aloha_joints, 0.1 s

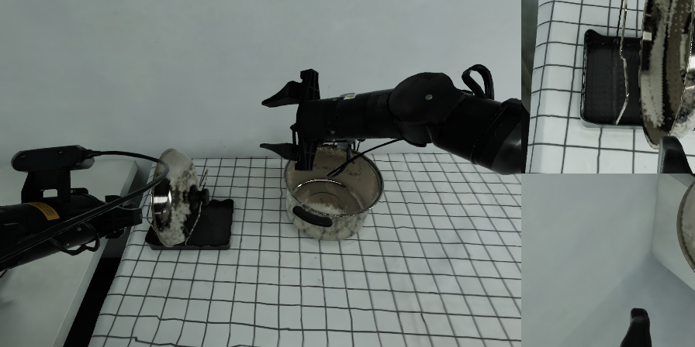R joints 33 93 -80 53 29 69, 373 32 325, 50 76 -42, -71 8 -70, 62. L joints -5 49 -46 -1 47 -7, 251 266 263, 68 -7 -73, -2 -100 8, 32. Camera 9 37 595, 69 3 -73, 0 -100 -4
[-0.093, 0.855, -0.809, -0.020, 0.829, -0.124, 0.32, 0.576, 1.627, -1.394, 0.924, 0.499, 1.207, 0.61]

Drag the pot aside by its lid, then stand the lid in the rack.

done
